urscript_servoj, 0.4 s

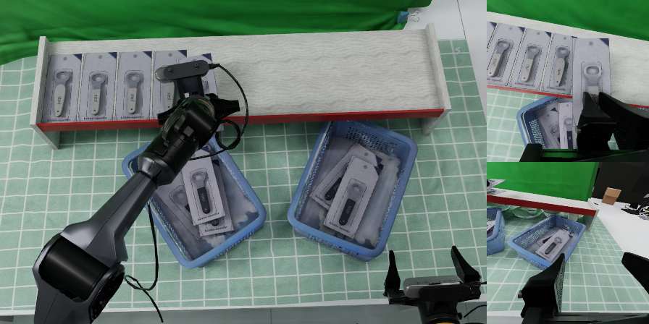R joints 4 2 1 -15 25 5, 174 -309 140, 92 -4 -39, 3 -99 16, 100. L joints -33 113 -100 23 54 -52, 460 84 170, 53 1 -85, 14 -99 7, 20. Camera 28 11 1024, 35 -1 -94, -2 -100 0
servoj([0.0739, 0.0435, 0.0132, -0.2584, 0.4403, 0.0907]) # right
rq_move(0) # right
servoj([-0.5685, 1.9778, -1.7406, 0.4006, 0.9372, -0.9033]) # left
rq_move(205) # left

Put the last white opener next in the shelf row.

servoj([-0.5129, 2.1750, -2.0382, 0.2839, 1.0398, -0.6679]) # left
rq_move(217) # left
